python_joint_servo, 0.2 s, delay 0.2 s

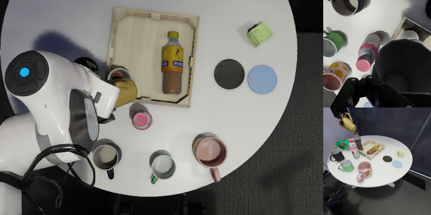R joints 29 17 -18 -107 -5 121 83, 609 97 284, 0 -17 -99, 92 38 -7, 77. Camera 539 -33 1078, 5 -1 -100, 2 -100 1
arm.servo_j([0.506, 0.305, -0.316, -1.863, -0.079, 2.110, 1.446])
arm.gripper.move(0.077)

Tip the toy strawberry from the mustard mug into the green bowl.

arm.servo_j([0.336, 0.306, -0.308, -1.901, 0.171, 2.116, 1.164])
arm.gripper.move(0.036)
